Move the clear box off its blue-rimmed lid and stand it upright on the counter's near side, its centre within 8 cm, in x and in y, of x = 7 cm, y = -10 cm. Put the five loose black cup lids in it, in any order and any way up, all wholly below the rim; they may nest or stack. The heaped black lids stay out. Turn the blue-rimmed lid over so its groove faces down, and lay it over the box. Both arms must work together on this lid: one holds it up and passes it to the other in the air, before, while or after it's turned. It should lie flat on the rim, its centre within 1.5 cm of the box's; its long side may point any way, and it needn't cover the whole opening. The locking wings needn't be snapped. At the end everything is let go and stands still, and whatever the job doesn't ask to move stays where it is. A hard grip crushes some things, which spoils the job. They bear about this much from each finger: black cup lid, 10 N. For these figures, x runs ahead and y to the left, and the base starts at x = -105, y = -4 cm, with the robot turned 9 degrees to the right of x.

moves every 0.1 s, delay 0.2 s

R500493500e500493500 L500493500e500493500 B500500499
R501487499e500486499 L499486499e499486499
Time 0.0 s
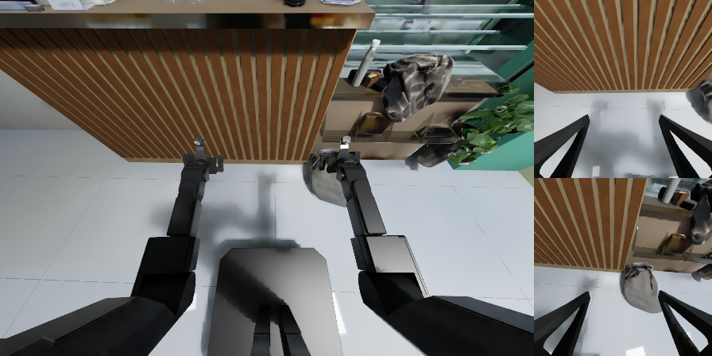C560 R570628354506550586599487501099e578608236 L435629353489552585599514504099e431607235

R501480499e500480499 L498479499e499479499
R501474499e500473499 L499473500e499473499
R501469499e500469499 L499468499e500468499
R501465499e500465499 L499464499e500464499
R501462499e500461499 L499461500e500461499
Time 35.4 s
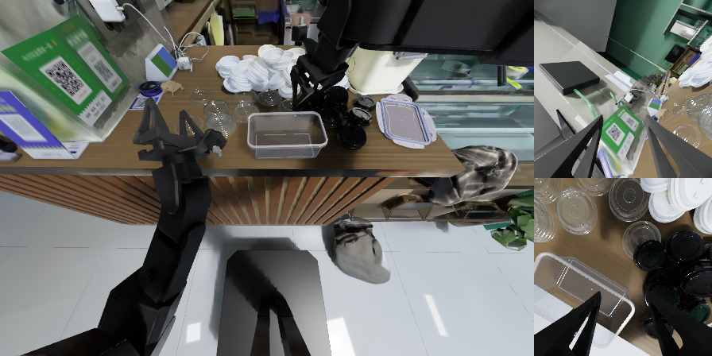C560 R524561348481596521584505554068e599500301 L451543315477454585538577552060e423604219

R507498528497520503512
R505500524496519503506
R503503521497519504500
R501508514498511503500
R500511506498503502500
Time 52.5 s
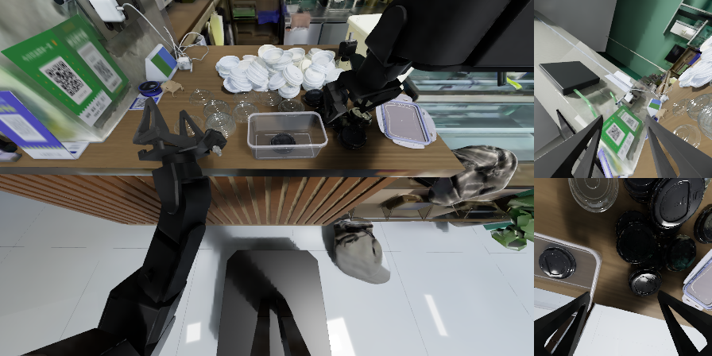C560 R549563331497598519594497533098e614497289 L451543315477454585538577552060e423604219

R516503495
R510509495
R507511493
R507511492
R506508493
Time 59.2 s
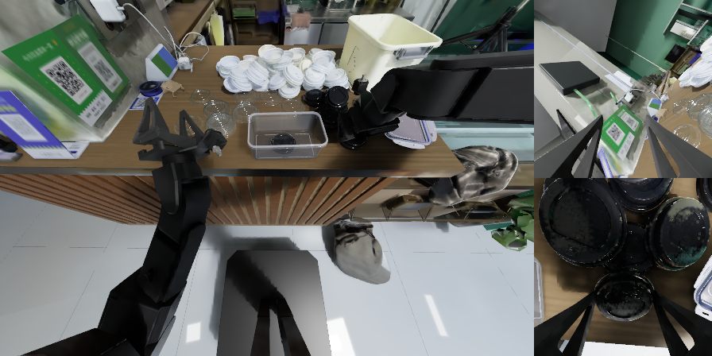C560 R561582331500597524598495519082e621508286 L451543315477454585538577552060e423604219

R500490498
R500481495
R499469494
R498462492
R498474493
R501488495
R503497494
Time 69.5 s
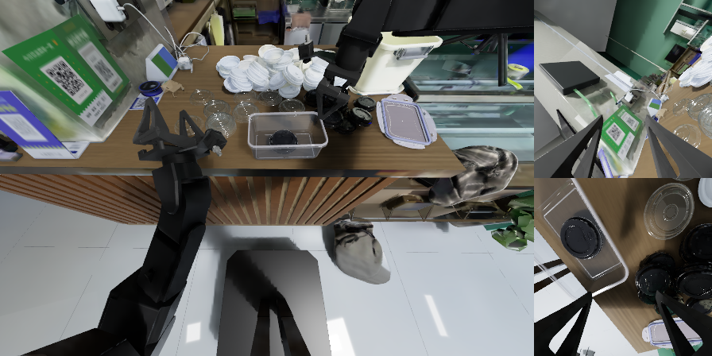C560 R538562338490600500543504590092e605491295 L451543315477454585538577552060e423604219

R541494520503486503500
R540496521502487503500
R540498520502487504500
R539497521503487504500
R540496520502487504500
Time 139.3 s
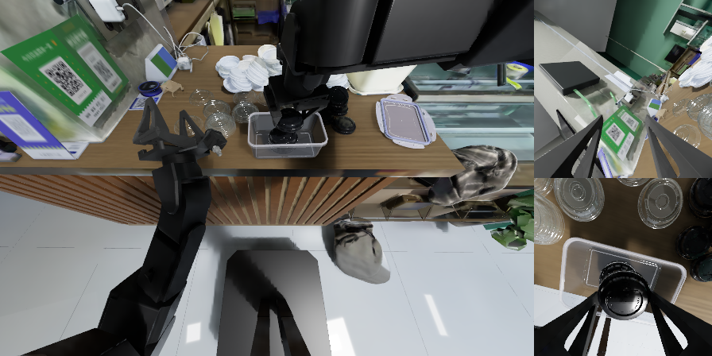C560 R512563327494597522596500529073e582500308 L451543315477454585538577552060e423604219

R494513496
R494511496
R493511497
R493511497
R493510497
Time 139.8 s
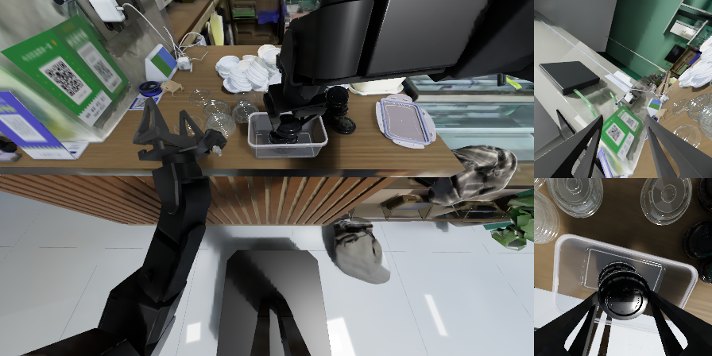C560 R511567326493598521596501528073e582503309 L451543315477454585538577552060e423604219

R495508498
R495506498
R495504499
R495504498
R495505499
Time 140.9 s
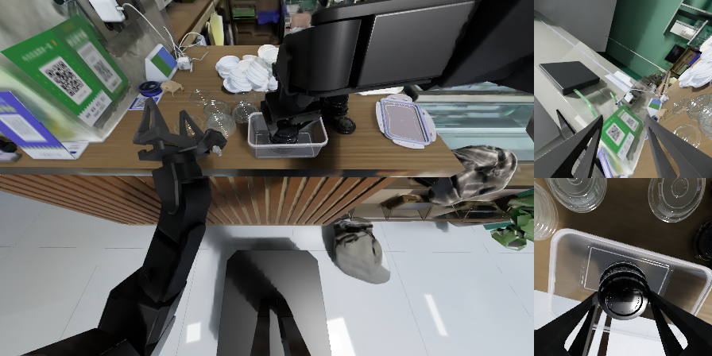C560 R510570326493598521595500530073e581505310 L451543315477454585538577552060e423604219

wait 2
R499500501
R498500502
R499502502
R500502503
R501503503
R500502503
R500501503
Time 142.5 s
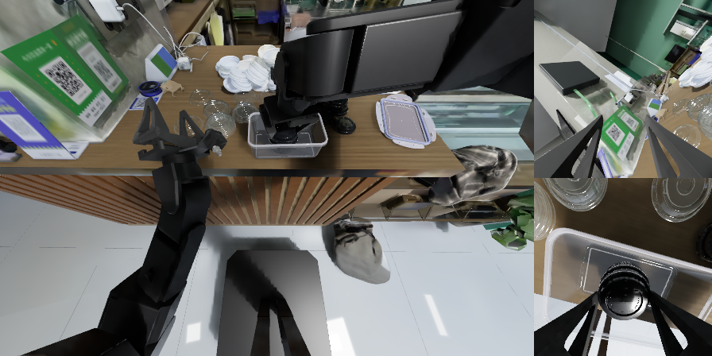C560 R509572326494598521595500530073e580507310 L451543315477454585538577552060e423604219

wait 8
R500499500500500500512
R500499500500500500512
R500498500500500500508
hold
hold
hold
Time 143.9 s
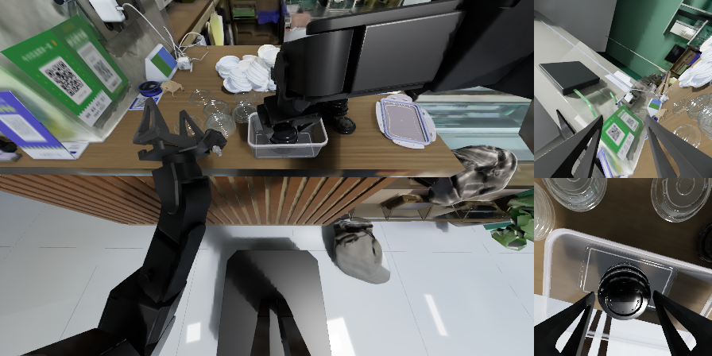C560 R509572326494598521595500530084e580506310 L451543315477454585538577552060e423604219

hold
R500488501
R500477501
R501463503
R502455503
R516465509502504496491
R530479515503509490491
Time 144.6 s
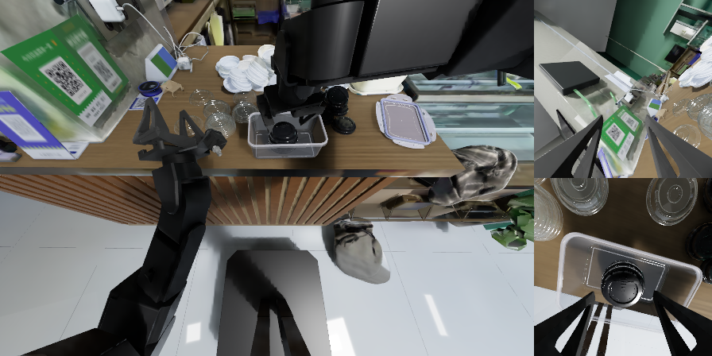C560 R510564326495598520595499531084e580501309 L451543315477454585538577552060e423604219

R527492512502508491495
R526495511501506493491
R532496513501506492491
R540494518503508491495
R525494513503506495500
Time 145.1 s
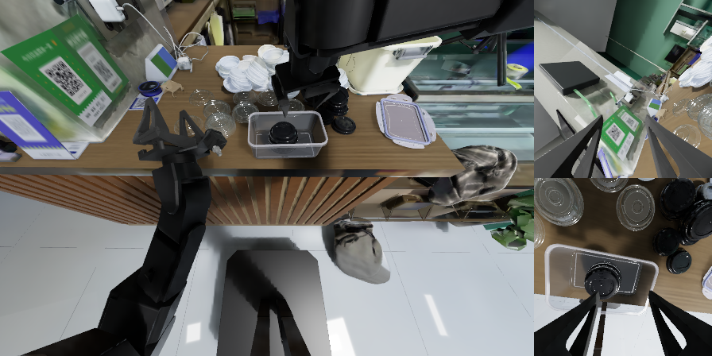C560 R520558330509597522596486522069e580489305 L451543315477454585538577552060e423604219

R524496511501505495491
R530496513501506493491
R539493518503508491495
R528493513503506494500
R526496512502506494490
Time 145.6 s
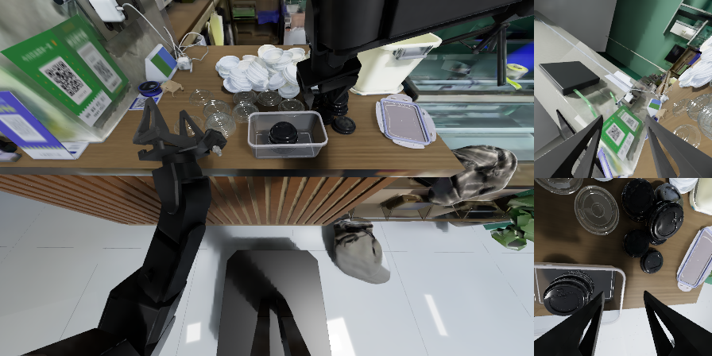C560 R534557337523594523596474513057e582483302 L451543315477454585538577552060e423604219

R531497513502506493490
R538496517503508491495
R527495512502506495500
R525499511502506495491
R531503513502507492491
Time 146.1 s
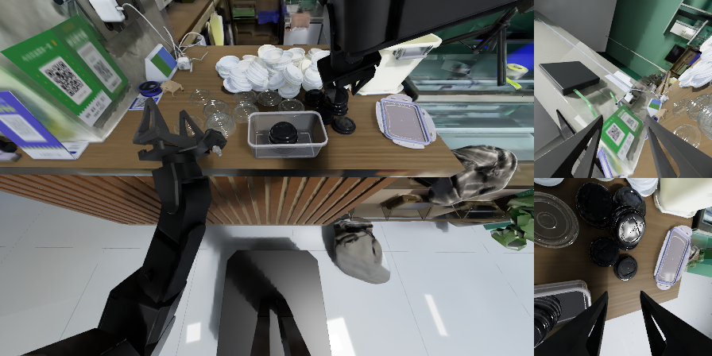C560 R548557343537590524592461503046e583479300 L451543315477454585538577552060e423604219

R538505516502508490495
R525501511502506494500
R522504510502505495490
R526510511502506493490
R531514512502507491495
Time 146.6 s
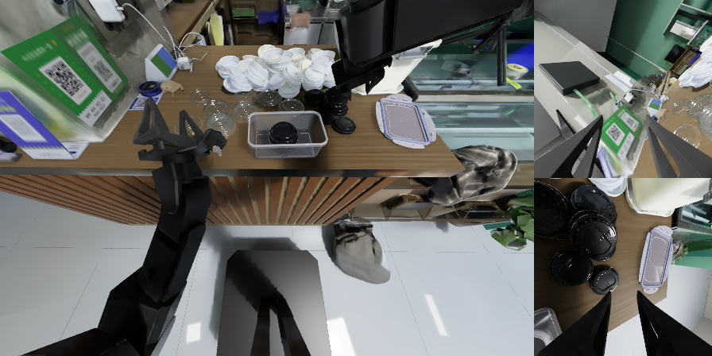C560 R561560349549584522587451494035e582480301 L451543315477454585538577552060e423604219

R521513508501505494500
R515511507500504495491
R512508508501503495491
R511509507501503495495e499514507
R508509504500502496500e501513506
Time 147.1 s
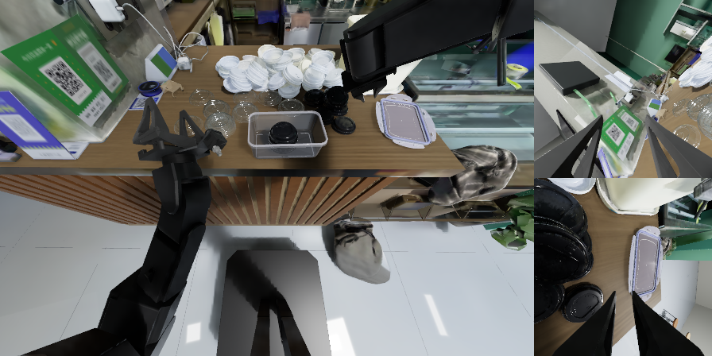C560 R573565353560578519580442484020e581484303 L451543315477454585538577552060e423604219

R507510501499503499500
R506505502500502499500
R506503502501502498500
R506505501
R506506502500501498500
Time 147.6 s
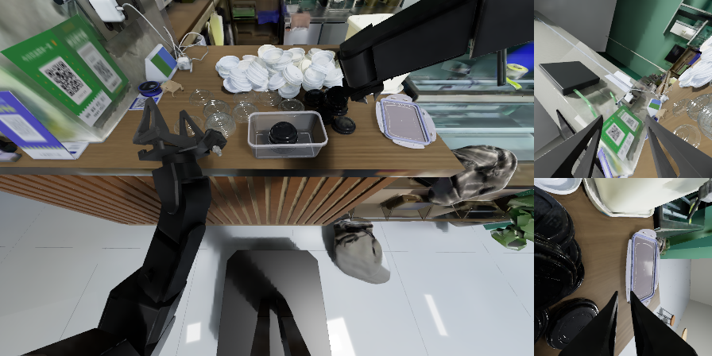C560 R576568356565574518576438481017e581488305 L451543315477454585538577552060e423604219

R506504502500502498500
R504503501
hold
hold
hold
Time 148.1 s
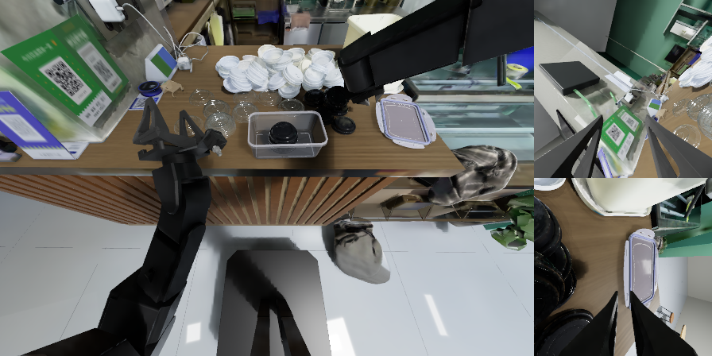C560 R579570357567572517574436479017e580491306 L451543315477454585538577552060e423604219

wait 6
R503504501
R508509503
R514514505
R518515505
R516509503
R515507502501503501500e516513498
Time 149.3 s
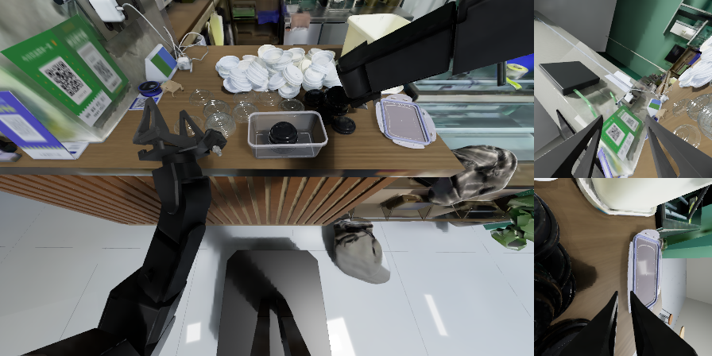C560 R581575358568572517574435481017e581494307 L451543315477454585538577552060e423604219

R512506505e515513498
R514511501499503502500
R512506500
R509501501
R510502500
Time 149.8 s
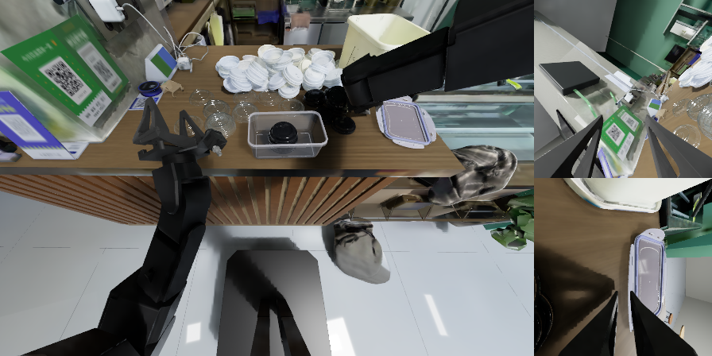C560 R587580359568571516573435480017e586501307 L451543315477454585538577552060e423604219

R510502499e515507496
R509501498e515507496
R509502497500502503500
R509500497
R510500497
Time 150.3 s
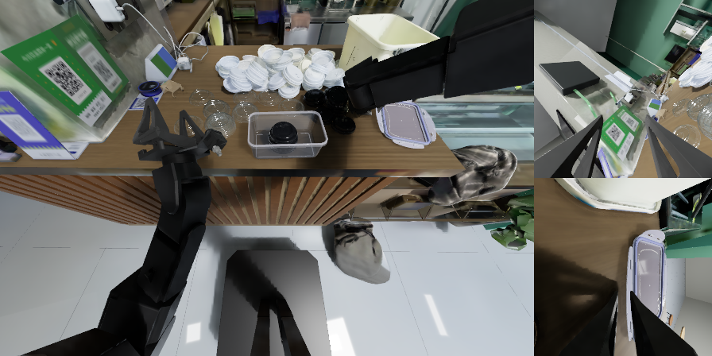C560 R589582360569571517573434480017e588503307 L451543315477454585538577552060e423604219

R506501497
R503501497
R502501497
R502501497
R502501497
R502500497
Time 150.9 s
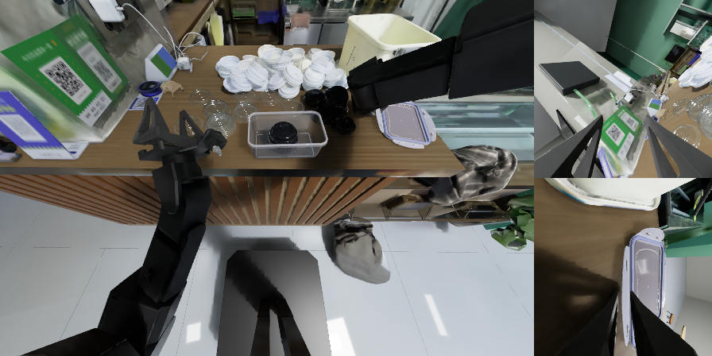C560 R591582360568571517573435479017e590503306 L451543315477454585538577552060e423604219

R502500498
hold
hold
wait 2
R500500499500500500482
R500500499500500500482
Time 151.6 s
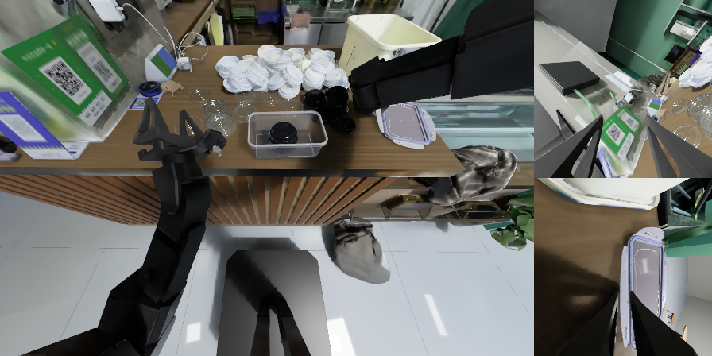C560 R592582359568572516573436478017e591504305 L451543315477454585538577552060e423604219

R499499499500500500494
R498500499
R498500499
R498500499
R498500499
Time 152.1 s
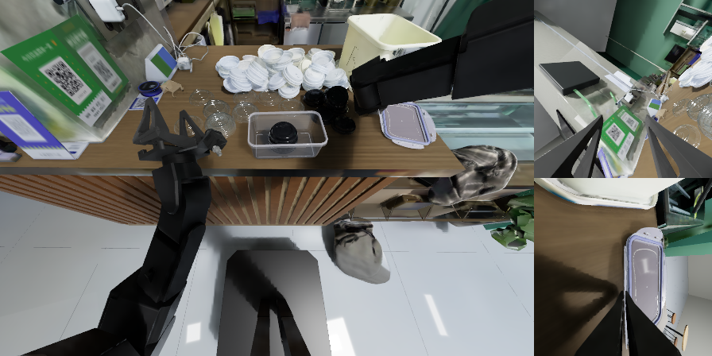C560 R593581359568572516573436477003e592504305 L451543315477454585538577552060e423604219

R497501499
R497501499
R497501499
R497501499
R497501499
R497501500
R497501500
R497501499
R497501499
R497501499
R496492500 L505499499501503498500
R494482500 L509499499502505496500
R489469501500497503498 L513501499502506495500
R487459504502496506499 L514502499502506495500
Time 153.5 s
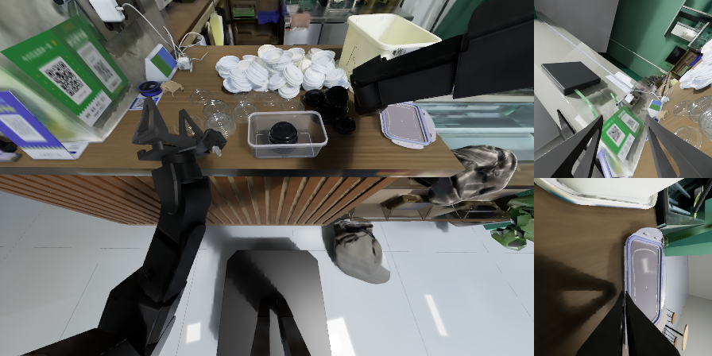C560 R592581359568572516573436478002e592502305 L452542315478452585540575553060e423604219

R488456504503498507499 L514504501501506495500
R486458503502498509499 L514506501501506495500
R482460502502496509499 L514506501501506495500
R482457503503496510499 L514507501500506495500
R488469503502497506499 L509506502499504497500
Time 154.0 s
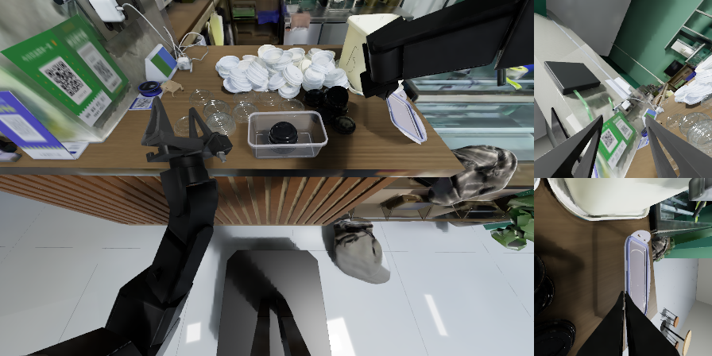C560 R587566358559579518581444482001e595492300 L457541313482448583550568553060e426605219

R485470502502498506499 L509506501499504497500
R478469499501497508499 L512505500500506496500
R473461500503496509499 L514506500500506495500
R482469502503497506499 L510506502499504497500
R480475500502497507499e496480493 L510507502499504497500
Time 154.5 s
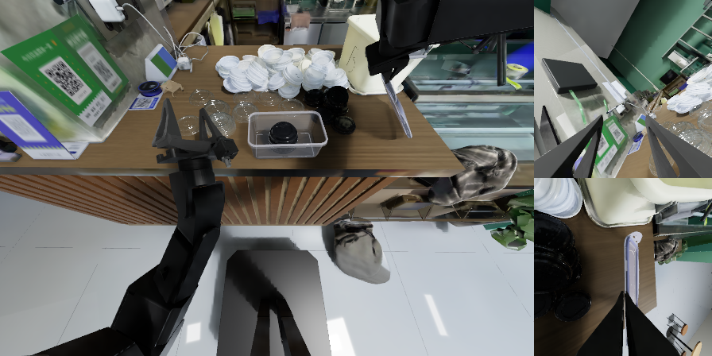C560 R579554358547586521588455486001e599485296 L462541312486446583559563551060e428606220

R474475497501497510499e495479492 L512505501501505496500
R469464500504495509499 L514506500501506495500
R476473501503496506499 L510506502499504497500
R473478499502496506499 L510506502499504497500
R466477496501496508499 L512504500501505496500
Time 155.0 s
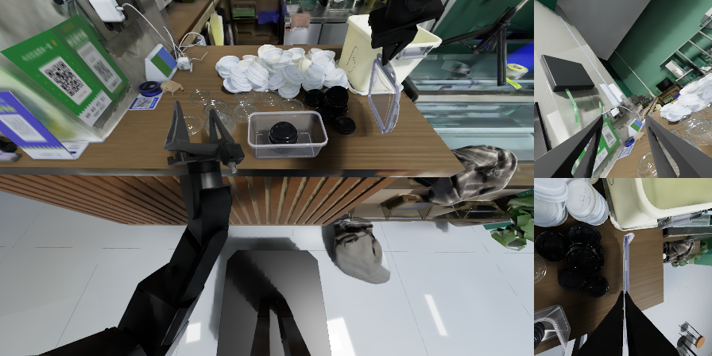C560 R570544357533591524594469489001e599478292 L467542312489444582566558548060e430606220

R459472496503494509499e488480496 L515505500501506496500
R469477498503495505499e486479496 L510505502499504497500
R471475499504495503499 L510505502499504497500
R467478497502496506499 L512503501501505496500
R459475495502495509499 L515504500501506495500
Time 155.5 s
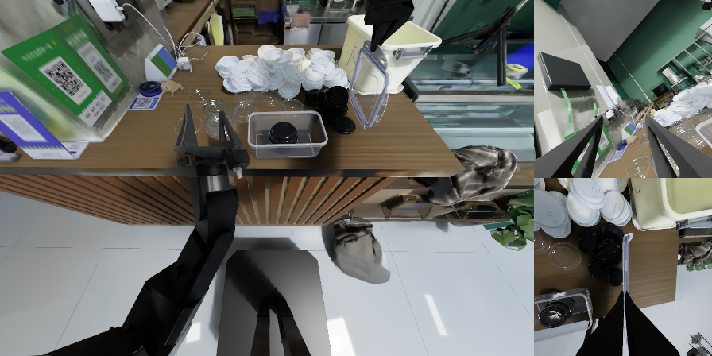C560 R558536354519595525598482494001e598474290 L471542311492442581572553544060e432607221

R468482497502495505499 L510505502500504497500
R469482496502495505499e488487499 L510504501500504497500
R465480495501496507499e488488500 L512503501501505496500
R459470496503495508499 L515503501501506496500
R469476498503496506499 L511503502500504497500
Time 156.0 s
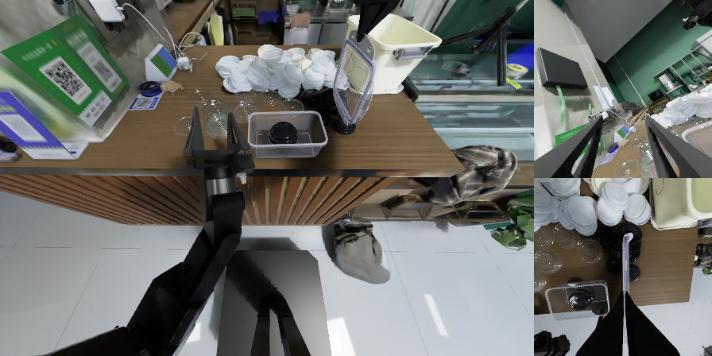C560 R546531352506596526600494498002e596473290 L475543310495440580579547540060e434607221

R472479498502497506499 L510501502501504497500
R468478497502497508499 L512500501502506496500
R458473496502495509499 L515501501502506496500
R470481499502497506499 L511501502501504497500
R472482500501498506499e490504508 L511501503501504497500
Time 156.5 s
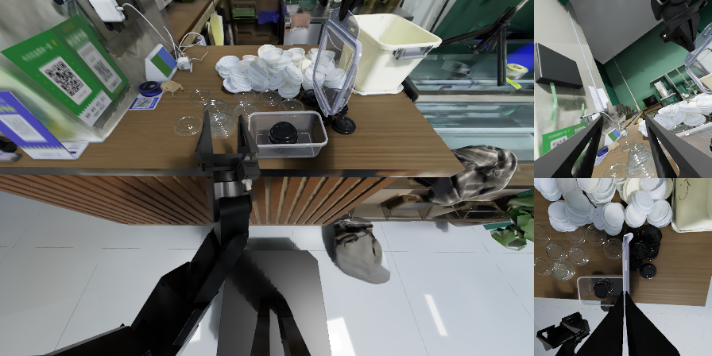C560 R532522349492596528600507505002e593472291 L480544309498438578585541535060e436608222

R468481497500498509499 L512499502502505496500
R459477498502496510499 L515500501502506495500
R470482497501497506499 L511500501501504497500
R472481498501498506499 L511501502501504498500
R468479497501497509499 L512500502502505496500
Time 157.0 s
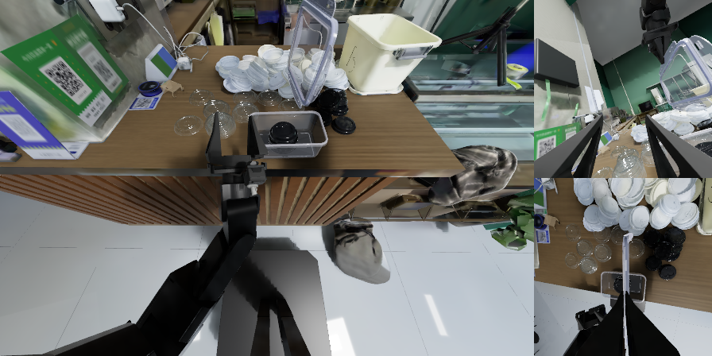C560 R518515347479594528598518510002e590474295 L484544309499436576589534529060e438608223

R461476496501496510499e483507512 L514500502502506496500
R470483496500497506499e484506511 L511500502501504497500
R475487499501498505499 L509500502501503498500
R479485500501499505499 L509500502501503498500
R478484499501499506499 L509500502501503498500
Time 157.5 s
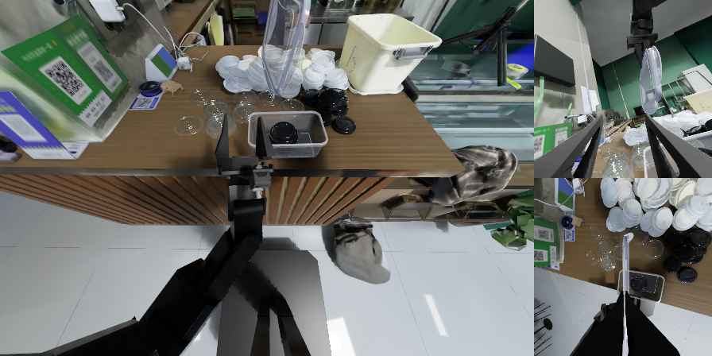C560 R506509345468591527594529515002e585476298 L488544308501433574593528524060e440609225

R480487499500499505499 L508499502501503498500
R482490499500498503499 L507499502501503498500
R485491499500499503499 L506499502
R485491499 L506500502
R486492498500499503499 L506499502500502499500
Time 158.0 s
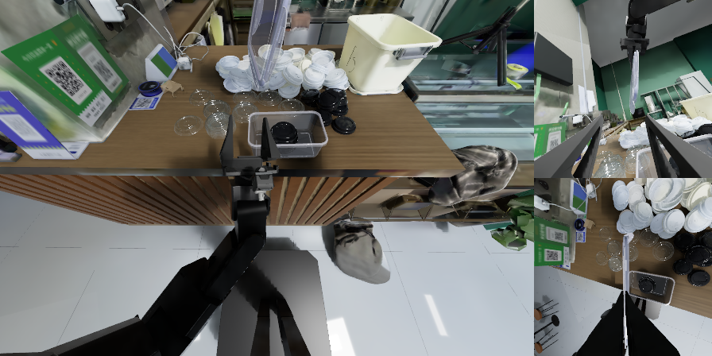C560 R501505344462588528592535516002e583477300 L490544308502432573595525521060e441609226

R485492498500499503499 L506499502
R486492498499498503499 L505499502501502499500
R488493498 L505499502
R491494499 L504500503
R492495499 L503499502
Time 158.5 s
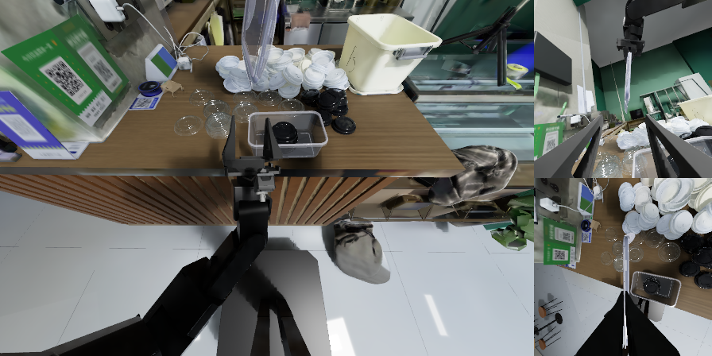C560 R497503344458587528591538518002e581478300 L491544308503431573595524519060e441609226

R492495500 L503498502
R492495500 L503499502
R495496499 L502499502
R498496499
R499497500
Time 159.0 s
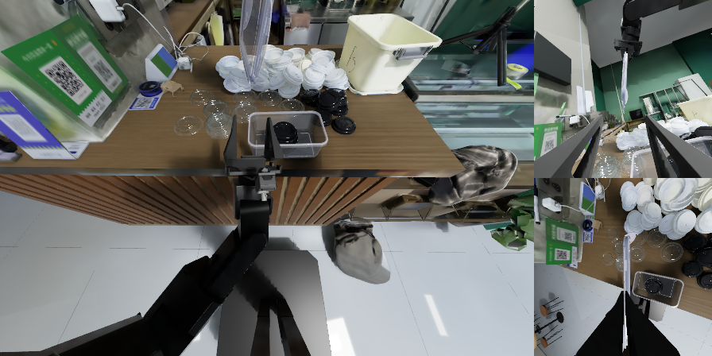C560 R496503344458586527590539518002e580478301 L492545308503431572595524519060e442609227

R499498500
hold
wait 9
L499489507499500501500
L497480515498501502500
L493466518501500501488
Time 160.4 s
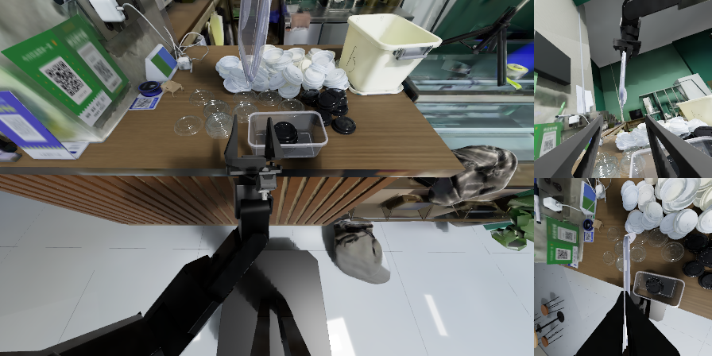C560 R495502344457586527590539518002e579478301 L493545309504432573595524517060e442609229

L488460519503499500488
L490463518503499499484
L493468517503498499491
L494480508503499499460
L494490501502499499462
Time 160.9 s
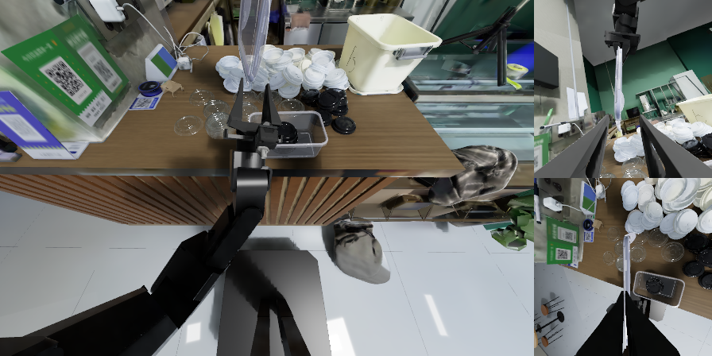C560 R495502344457586527590539518002e579478301 L493534320508435575595528515040e442607242

L495498499500499500477
L496498498500499500492
L496499498500499500492
L497499498500499500492
L497498499
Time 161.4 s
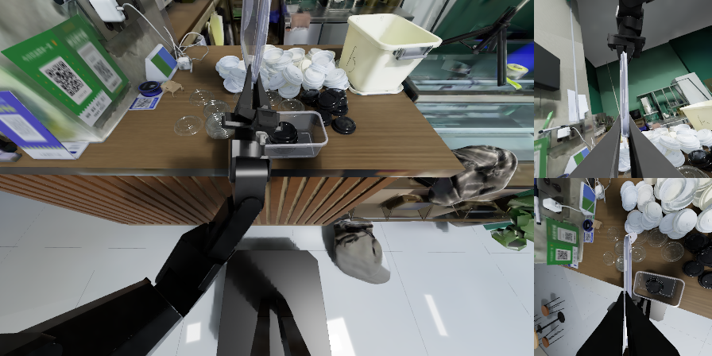C560 R495502344457586527590539517001e579478301 L493530322507433574595527516008e443606246

L497498499
L498498499
L498498499
L499499499
L499499499
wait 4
R501499500500500500529
R501499501500501500529
R501499501500501500521
hold
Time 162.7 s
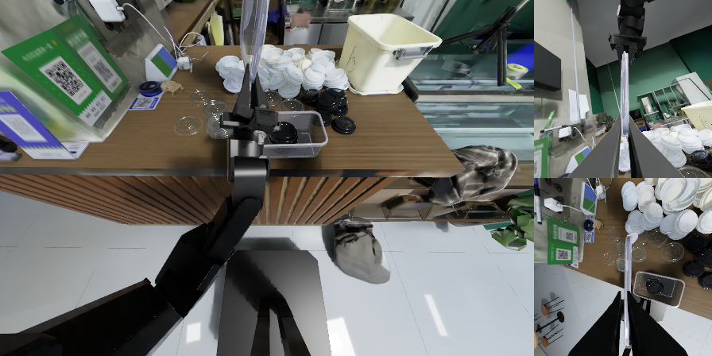C560 R495502344457586527590539518017e579478301 L492530322506433574595527516008e443606245

L500498500
hold
L501498500
R509490497 L500498500
R518480494
R525472494 L501501498500501505493
R530472496 L502504496500502510493
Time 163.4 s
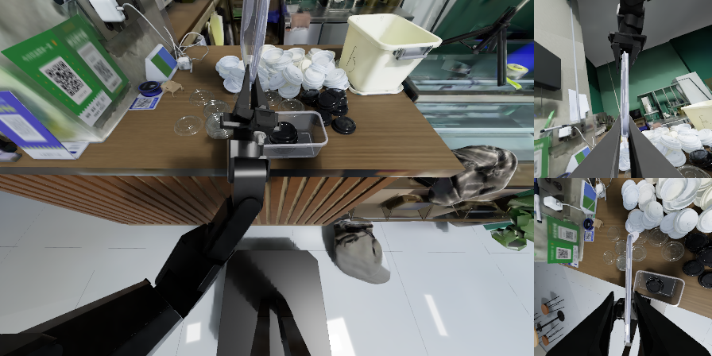C560 R496501343457587526590539518029e580477300 L492530322506433574595527516008e442606245

R519485498 L501508494500503515493
R509497500 L502511493500504518493
R504504501 L501511492500504519493
R504504501 L501512491500503518493
R504504500 L502511491500504518493
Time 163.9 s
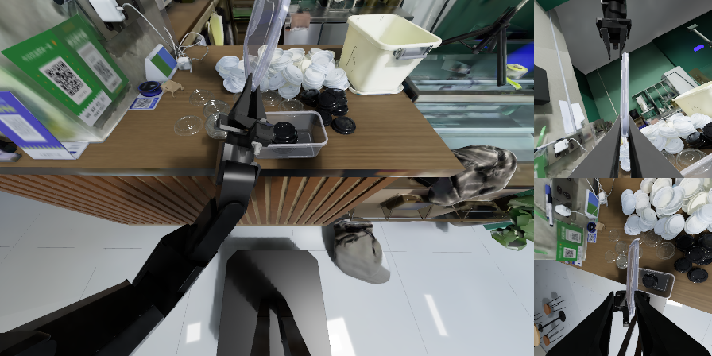C560 R503491341456585528590540518029e585471295 L493534320524437574587547512008e430604244

R504503500 L504512491499505518493
R503502500 L502511491500504518493
R503501501 L502509491500504518493
L503508491501505518493
L503505492502505518493
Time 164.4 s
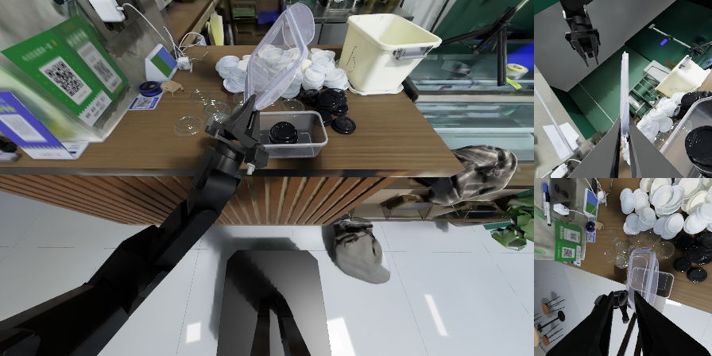C560 R503492341457586528590540518029e586471295 L494542316548450572568573506008e412596244

L503504493502504518493
L503505492502504517493
L503505492501505517493
L503506492501505518493
L502504492502505518493
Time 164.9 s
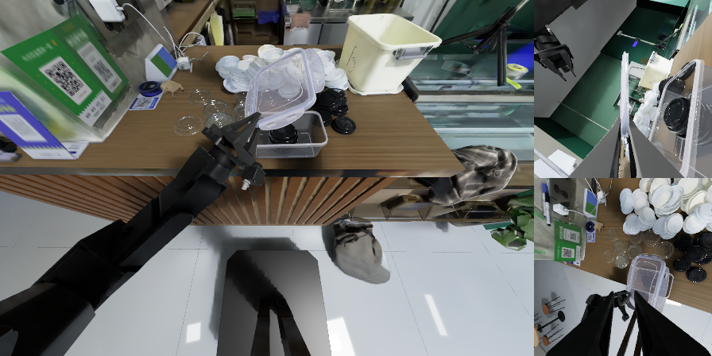C560 R504492341457586528590539518029e586471295 L496549313566470569541591501008e398586246

L502505492502505518493
L502505493501504517493
L502505494501504517493
L503505495501504510493
L501503498501502503493
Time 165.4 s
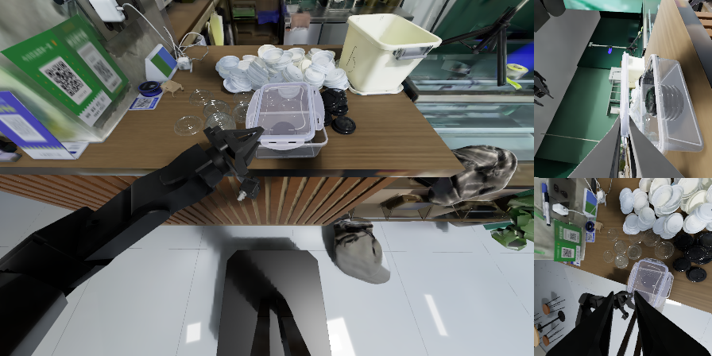C560 R504492341457586527590540518029e586472295 L497555310577494564508600499008e390576251

L501508499
L500510500
L500513500498500502493e497495499
L499515501498500503493e497495500
L498515504499499503493
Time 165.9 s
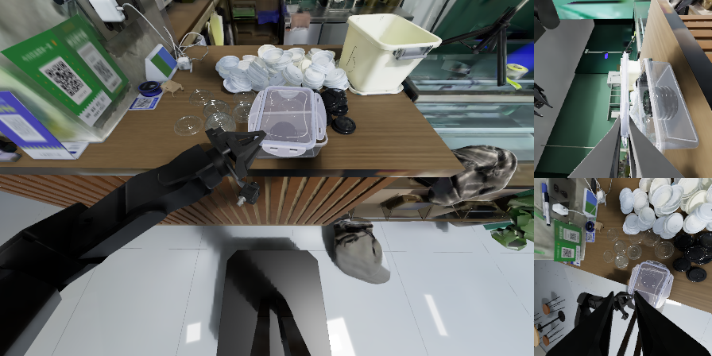C560 R504492341457586527590540518029e586472295 L498556307579496561503600502008e388573252

L497511506
L498510504497499502493
L499508503
L499506503
L499505503
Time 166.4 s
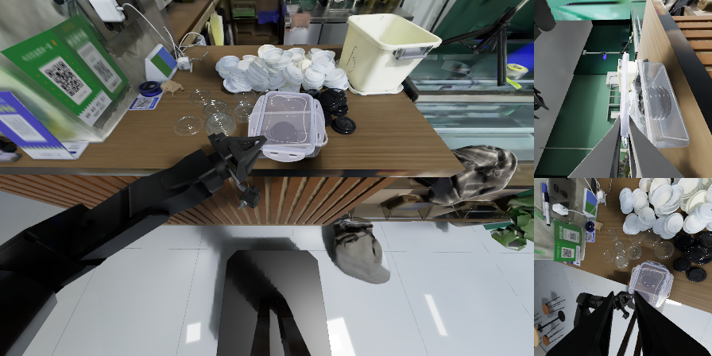C560 R504492341457586527590540518029e586472295 L498559307579498561501600502008e388573252

L499505503
L499504503
L499502502
hold
hold
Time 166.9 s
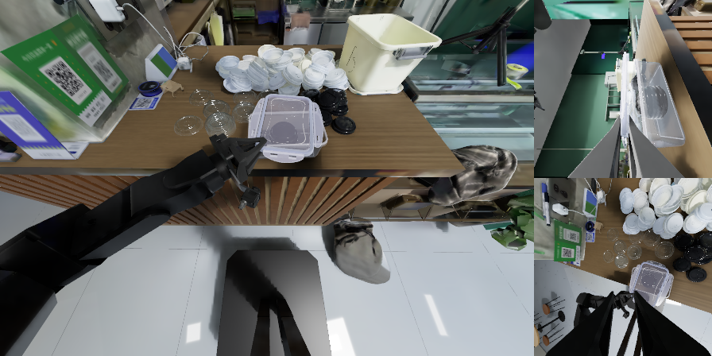C560 R504492341457586527590540518029e586472295 L498560308579500561500600500008e388573252

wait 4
L501502502
L502505504
L502507505
L502506505
L503505503
L503506501
